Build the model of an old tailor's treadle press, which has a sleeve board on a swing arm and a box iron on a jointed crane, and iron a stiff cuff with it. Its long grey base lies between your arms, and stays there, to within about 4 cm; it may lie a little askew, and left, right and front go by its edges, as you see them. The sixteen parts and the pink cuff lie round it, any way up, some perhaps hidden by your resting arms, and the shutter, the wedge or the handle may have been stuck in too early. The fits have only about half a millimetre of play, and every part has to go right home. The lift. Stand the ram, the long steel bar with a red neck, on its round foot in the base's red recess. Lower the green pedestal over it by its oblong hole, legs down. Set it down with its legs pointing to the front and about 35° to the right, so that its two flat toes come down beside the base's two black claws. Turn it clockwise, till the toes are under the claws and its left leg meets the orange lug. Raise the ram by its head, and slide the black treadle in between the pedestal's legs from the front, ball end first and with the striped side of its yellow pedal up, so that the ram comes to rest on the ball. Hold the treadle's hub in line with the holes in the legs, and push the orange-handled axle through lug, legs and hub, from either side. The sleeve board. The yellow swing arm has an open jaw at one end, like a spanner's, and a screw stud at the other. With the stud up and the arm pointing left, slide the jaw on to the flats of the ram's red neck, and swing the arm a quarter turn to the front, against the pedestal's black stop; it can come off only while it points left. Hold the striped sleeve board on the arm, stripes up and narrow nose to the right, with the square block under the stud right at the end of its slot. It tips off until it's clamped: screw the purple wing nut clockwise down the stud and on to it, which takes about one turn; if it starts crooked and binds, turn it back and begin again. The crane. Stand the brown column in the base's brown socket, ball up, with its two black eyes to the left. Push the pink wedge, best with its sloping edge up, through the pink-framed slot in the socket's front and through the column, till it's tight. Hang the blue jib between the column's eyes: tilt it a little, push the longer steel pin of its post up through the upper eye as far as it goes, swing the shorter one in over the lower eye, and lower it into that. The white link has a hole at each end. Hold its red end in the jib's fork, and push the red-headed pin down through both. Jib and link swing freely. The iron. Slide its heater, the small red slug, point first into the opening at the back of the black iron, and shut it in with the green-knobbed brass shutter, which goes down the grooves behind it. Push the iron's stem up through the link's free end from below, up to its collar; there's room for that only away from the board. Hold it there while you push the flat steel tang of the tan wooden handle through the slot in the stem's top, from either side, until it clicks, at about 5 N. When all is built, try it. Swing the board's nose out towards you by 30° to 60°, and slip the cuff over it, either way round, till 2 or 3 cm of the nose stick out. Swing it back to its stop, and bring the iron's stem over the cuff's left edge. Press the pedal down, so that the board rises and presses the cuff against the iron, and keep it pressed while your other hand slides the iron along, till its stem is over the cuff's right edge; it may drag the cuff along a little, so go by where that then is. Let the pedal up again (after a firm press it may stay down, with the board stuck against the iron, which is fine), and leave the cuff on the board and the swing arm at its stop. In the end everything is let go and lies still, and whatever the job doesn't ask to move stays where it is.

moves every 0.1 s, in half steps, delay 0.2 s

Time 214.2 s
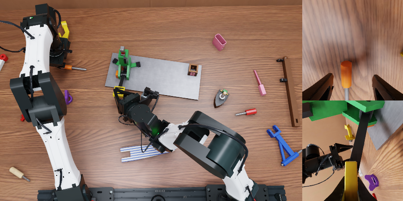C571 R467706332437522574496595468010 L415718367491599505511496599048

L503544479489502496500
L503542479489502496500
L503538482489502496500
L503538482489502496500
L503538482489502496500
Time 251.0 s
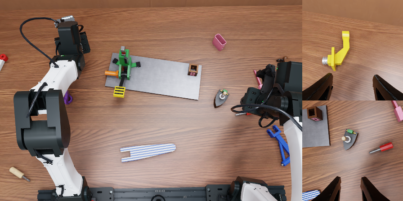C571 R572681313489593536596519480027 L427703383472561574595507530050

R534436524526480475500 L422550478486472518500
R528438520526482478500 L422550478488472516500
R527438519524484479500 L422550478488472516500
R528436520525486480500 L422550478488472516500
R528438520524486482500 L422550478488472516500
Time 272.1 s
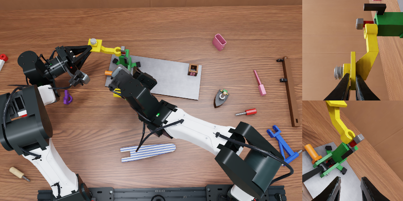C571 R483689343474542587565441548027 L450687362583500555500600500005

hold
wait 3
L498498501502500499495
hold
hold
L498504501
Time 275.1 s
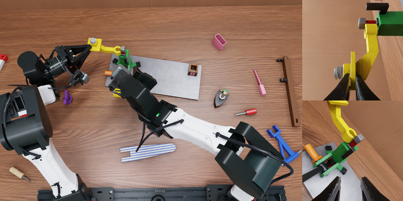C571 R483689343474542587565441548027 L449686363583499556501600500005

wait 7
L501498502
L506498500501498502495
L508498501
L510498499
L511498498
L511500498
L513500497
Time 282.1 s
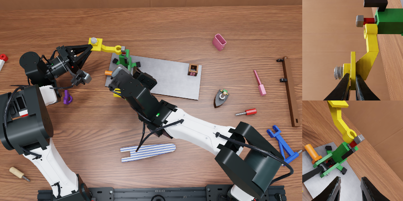C571 R483689343474542587565441548027 L450687363582500558500600500005

L507490496
L507490496
L507490496
L506490498
L506492498
L506492498
L506492498
L506492498
L506492498
L506492498
L506494498
L506494498
L503498497
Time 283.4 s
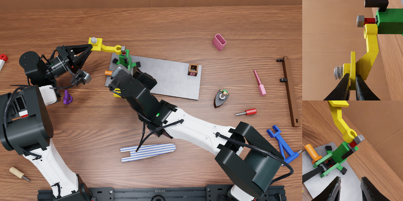C571 R483689343474542587565441548027 L450686363582500557500600501005

L503498497
L504498499
L503494497
L502492499
L503492497
L506492498
L506492498
L506494498
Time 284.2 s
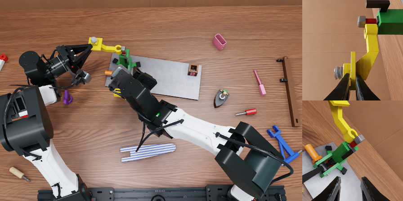C571 R483689343474542587565441548027 L450686363582500557500600501005

L506494498
L506494498
L506494498
L506494498
L506494498
L506494498
L503492497
L502490499
L503490497
L506490498
L506490498
L506490498
L506490498
L506490498
L506490498
L506490498
L506490498
L506490498
L503488497
L502484499
L503484497
L506484498
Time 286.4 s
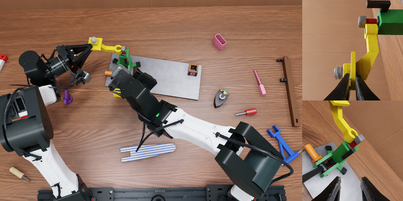C571 R483689343474542587565441548027 L450686363582500558500600500005

L506484498504504502495
L506486498504504502495
L506486498504504502495
L506486498504504502495
L506486498504504502495
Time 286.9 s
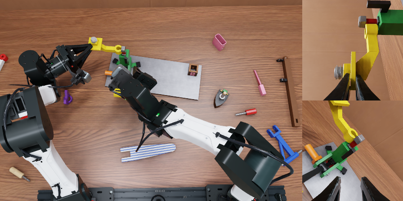C571 R483689343474542587565441548027 L450686363582500558500600499005

L506486498506504500495
L506486498506506500495
L506486498506504500495
L506488498
L506488498
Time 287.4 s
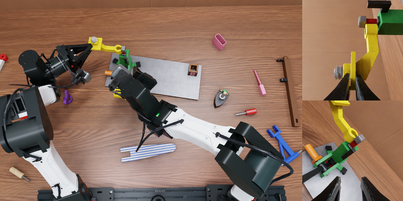C571 R483689343474542587565441548027 L450686363582500558500600500005

L506490498
L506490498
L503486497
L502482499
L504482499
L506482498
L506482498
L506484498
L506484498
L506484498
L506484498
L506484498
L506484498
L506484498
L500490500
L494494502
L490498504
L486502505
L484504506
L479506503
L473508502
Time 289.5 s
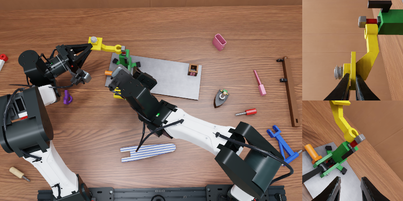C571 R483689343474542587565441548027 L450685363582500558499600501005

L473510502
L474510504
L475516508
L475518508
L474520510
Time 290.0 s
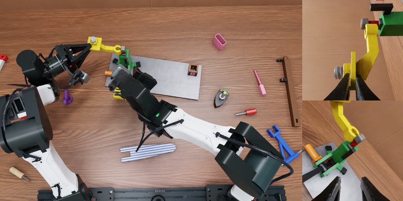C571 R483689343474542587565441548027 L450684362584499555499600503005

L475520511
L475520511
L475520511
L475520511
L475520511
L477520510
L478516508497492500495
L479510510498490501495
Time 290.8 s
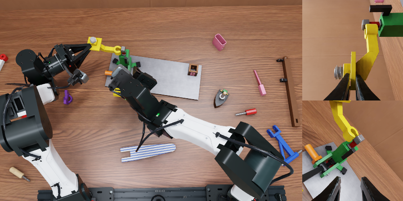C571 R483689343474542587565441548027 L450685362585499552500600502005

L479506513501490502495
L479504513501490502495
L481504511501490502495
L479506513501490502495
L479506513501490502495
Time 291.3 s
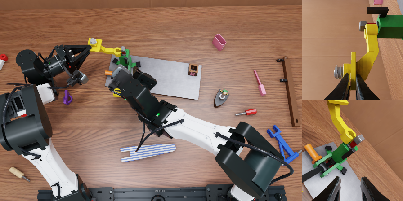C571 R483689343474542587565441548027 L449685362586499552500600501005

L479506513501490502495
L479506513501490502495
L479506513501488502495
L484506512501490502495
L484506512501490502495
L484506512501490502495
L484506512501490502495
L484506512501490502495
L485506510501490502495
L488502511501492502495
L491500508501494502495
L492500507
L492500507
L492500507500494500495
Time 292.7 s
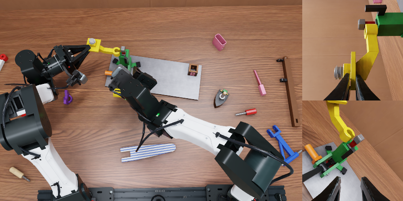C571 R483689343474542587565441548027 L449686362585499553499600502005

L497502505499494498495
L500504503497494500495
L500504503496494498495
L498504501496494498495
hold
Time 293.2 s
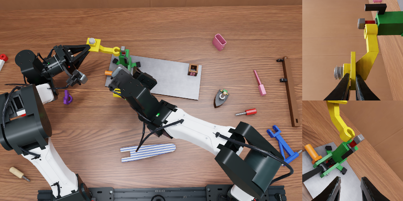C571 R483689343474542587565441548027 L448686362585499553499600502005

hold
hold
L504502499
L510504499
L507502499
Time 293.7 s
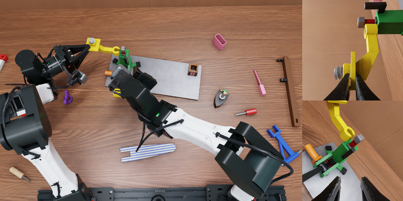C571 R483689343474542587565441548027 L448686363584500554499600502005

L507500499
L509498498
L510498496
L510498496
L510498496
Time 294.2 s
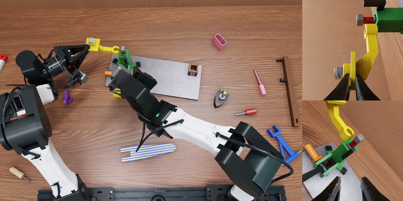C571 R483689343474542587565441548027 L448687363583500556500600501005

L510498496
L510498496
L510498496
L507496496
L505496496
L505496496
L505496496
L505496496
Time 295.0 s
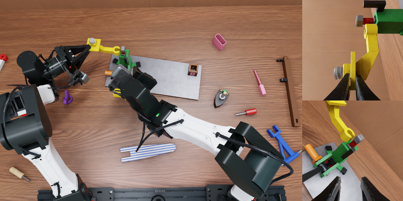C571 R483689343474542587565441548027 L449687363583500556500600500005

L505496496
L503496497
L502496499
L502496499
L502496499
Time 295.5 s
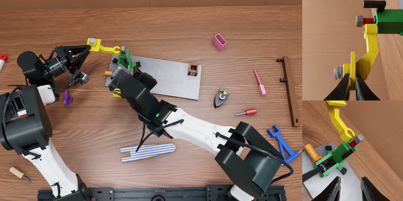C571 R483689343474542587565441548027 L449687363583500556500600500005

L502496499
hold
hold
hold
hold
hold
L500496500
L503496500
L503496500
L502496499
L500496500
L498496501
L498496501
L498496501
L498496501
L498496501
L498496501
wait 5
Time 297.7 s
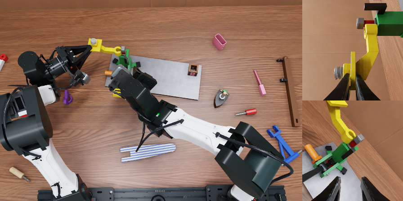C571 R483689343474542587565441548027 L450687363583500556500600501005

L498498501
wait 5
L501498502503502500495
L504498502
L506498500
L508500501
L506500500
L506500500
hold
hold
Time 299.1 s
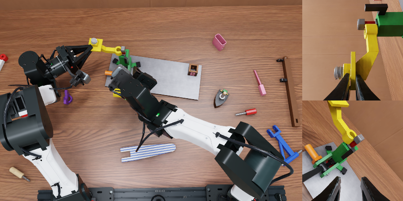C571 R483689343474542587565441548027 L450686363583499555500600502005

L506502500
L507502499
L514502498
L519502497
L523502496
L520502496
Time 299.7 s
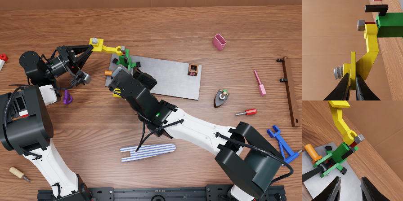C571 R483689343474542587565441548027 L452686362584499555499600502005

L513502497
L509502498
L504502499
hold
hold
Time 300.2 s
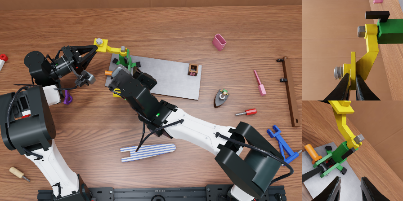C571 R483689343474542587565441548027 L455686362584499554499600502005

hold
hold
hold
hold
hold
hold
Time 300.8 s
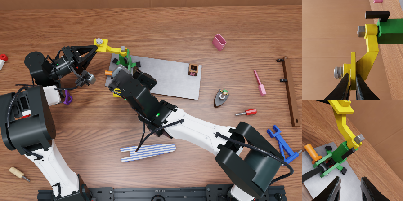C571 R483689343474542587565441548027 L455686362584499555500600502005

L501500492499490498495
L499500487499482498495
L500500484499474498495
L500500484499472498495
L500500484499470498495
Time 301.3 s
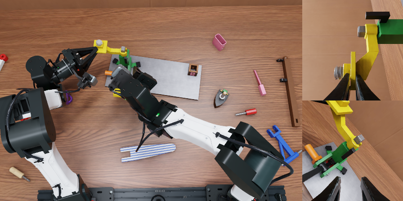C571 R483689343474542587565441548027 L455686360580499560500600502005

L501500486499470498495
L501500486499470498495
L502500485499468498495
L504500486499468498495
L504500486500468497495
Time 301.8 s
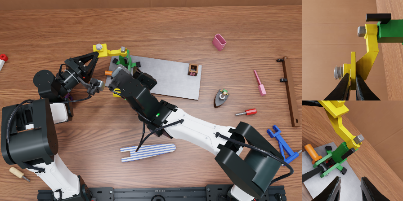C571 R483689343474542587565441548027 L456686356564499577499600502005

L505502488500470497495
L505502488500470497495
L505500488497468497495
L507500486497468497495
L507500486499468498495
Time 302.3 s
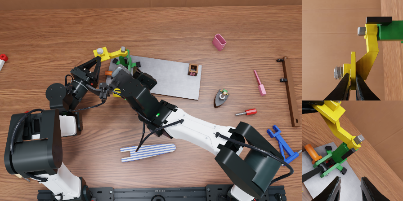C571 R483689343474542587565441548027 L458686352546499589499600502005

L508502488500468497495
L502502493500478497495
L497502500499488498495
L497502503
L497500503
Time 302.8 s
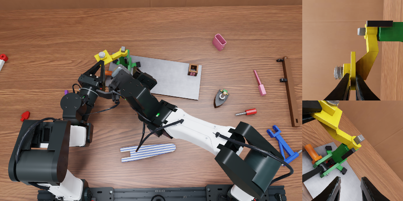C571 R483689343474542587565441548027 L460686349531499595499600501005

hold
hold
hold
hold
hold
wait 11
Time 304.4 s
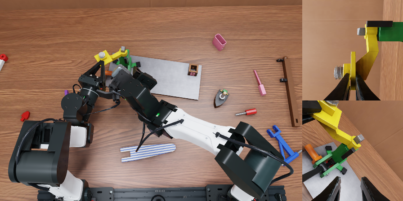C571 R483689343474542587565441548027 L460686349530500595499600501005

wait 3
R521498497497504503500
R540494494494508502500
R566490485488514508500
R585476482486520515500
R567470489490518516500
R566470487490518519500 L503500497502494499495
R575482482486518518500 L506500495502486499495
R585484479483520517500 L509502492502482499495
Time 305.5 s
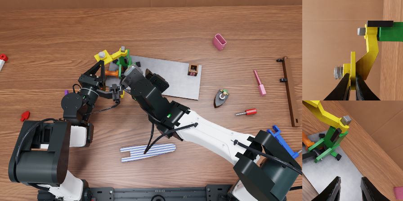C571 R495688340480549585570447547027 L460686349530500595499600501005

R585476479485522519500 L509502486502480499495
R584478477486522520500 L509502486502478499495
R584482477484522522500 L511500488500476497495
R585484476483522520500 L512500487499476498495
R582484476483520520500 L511500485499476498495
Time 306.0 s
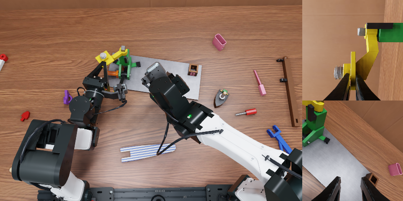C571 R513684335489558581580457541027 L462686348518499598500600501005

R580486476483520520500 L508500485500476500495
R581486474483520520500 L509500486502476499495
R581488474483520520500 L511500485502476499495
R578486474485520519500 L509502486500476500495
R575486474485518519500 L511502488500476500495
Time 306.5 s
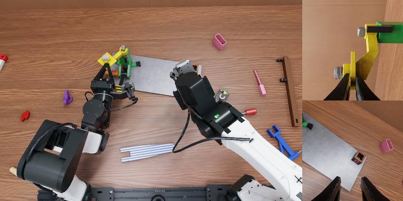C571 R529681331496566575588467533027 L464686346505499600500600501005

R574484475485518519500 L511502491500476500495
R572478476486518520500 L510502494500476500495
R569470479489518521500 L510502494500476500495
R568460483492516521500 L512502495500476500495
R565458486494516521500 L513502494500476500495
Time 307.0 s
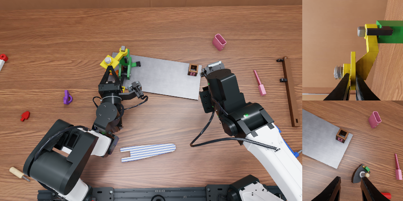C571 R550682325504577563595478521027 L467686344489499599500600501005

R566460485493514519500 L513502494500476500495
R565462483490512519500 L513502494500476500495
R563462484492510518500 L513502494500476500495
R559462485493510517500 L513502494500476500495
R555468487492508515500 L513502494500476500495
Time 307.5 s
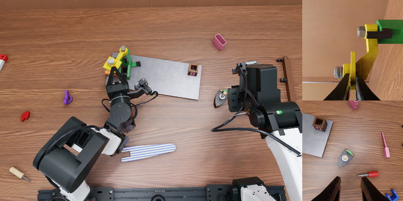C571 R568677320506584554599490505027 L470686343475499597499600500005

R546474492493506514500 L513502494500478500495
R524480497498500510500 L509502495500484500495
R517482498499498508500 L509502495502482499495
R519480497498498507500 L513502497500482500495
R523480499 L514502495500480500495
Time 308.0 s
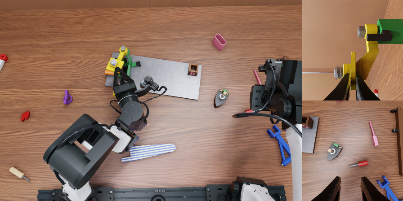C571 R578674317505588547600497496027 L473686343464499593499600501005

R517482501501498504500 L509502495500484500495
R513484499 L509504495500484500495
R511484501501498504500 L510504496500482500495
R513484499501500504500 L513504497500482500495
R510486502 L510504496500484500495
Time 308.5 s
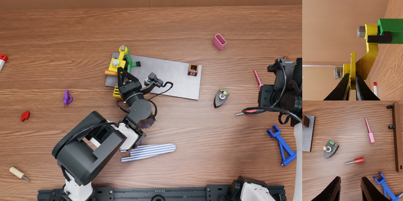C571 R582673315504589545600498494027 L475686343454499589499600501005

R504486502 L512504495499484498495
R500486503 L514504495499482498495
R498486504 L512504495500488500495
R498488504 L506506495498492501495
R500488503 L503506495
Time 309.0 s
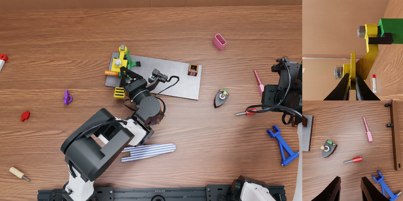C571 R584673315504589544600499493027 L477685343445499584500600501005

R498488501 L505506496
R500488503 L505506496
R498488504 L505506496
R497488503 L506506498
R497488503 L506506498
R497488503 L506506498
R500488503 L505506496
R497488503 L505506496
R500490503 L503508497
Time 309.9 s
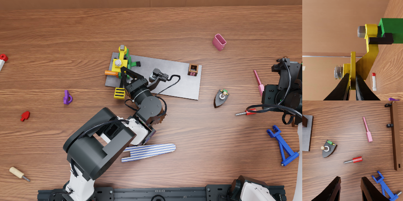C571 R584673315504589545600499493027 L477685343444499583500600501005

R498492501 L504506499
R498492501 L504506499
R500492503 L504506499
R498492501 L504506499
R498492501 L504508499
R500492503 L503506497
R498492501 L503504497
R498492501 L503502497
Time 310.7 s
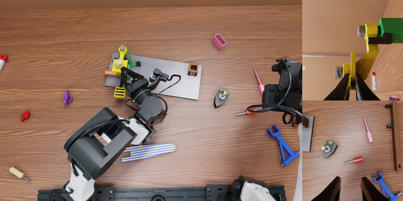C571 R584672315503589545600499493027 L477686343444499583499600501005

R500492503 L503502497
R500492503 L503504497
R498492501 L503502497
R500492503
R498492501
R498492501 L500502500500500500536
R500492503 L498500501501500502536
R498492501 L498500501501500502522
